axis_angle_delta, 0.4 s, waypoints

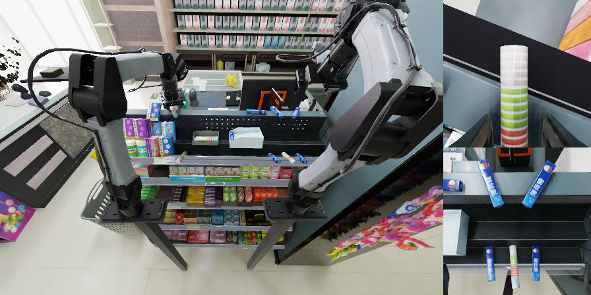R 275 -328 311, 48 -1 -88, -1 -100 0, 98. L 409 195 163, 38 15 -91, 35 -94 -1, 38. Camera -246 -11 559, 71 -2 -71, -2 -100 1

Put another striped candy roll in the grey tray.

right position: 0.0 0.0 0.0
left position: 0.0 0.0 -0.5; rotation: -0.41 0.46 -0.79 1.2; gripper: 2.9
